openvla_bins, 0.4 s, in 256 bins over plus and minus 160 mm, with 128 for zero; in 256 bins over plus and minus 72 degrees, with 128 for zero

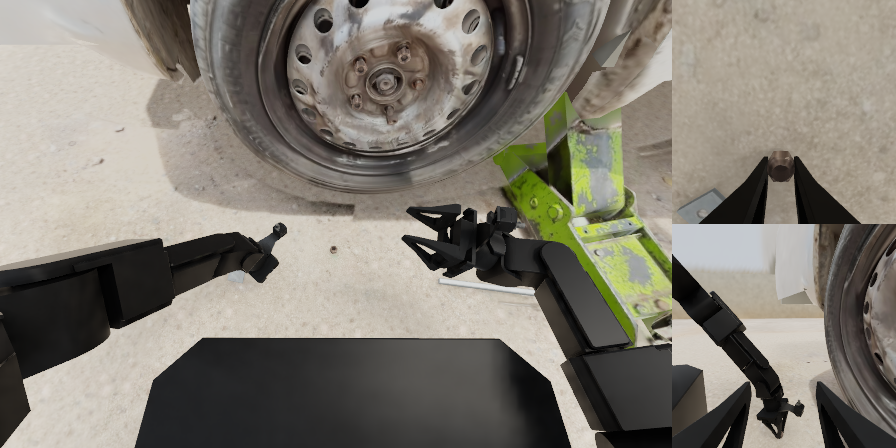R 120 2 470, -93 -34 -9, 26 -84 48, 49. L -179 112 786, 15 33 93, 75 57 -33, 19. Base. Camera 761, 0 -50 -87

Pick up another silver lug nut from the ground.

128 128 128 128 128 128 129 146 96 61 116 141 110 17 128 128 128
